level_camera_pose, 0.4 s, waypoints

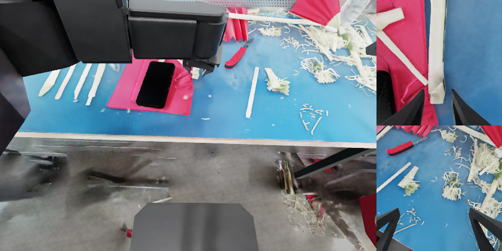R 391 200 299, -27 77 59, 91 -1 42, 99. L 24 352 387, -8 97 22, 98 12 -14, 36. Base. Camera 373, 0 87 50, 100 0 0
R598550325473577559591499542099 L506588347492597522598512486036 B500500500

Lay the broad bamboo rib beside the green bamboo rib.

L506588347491597523598512487037
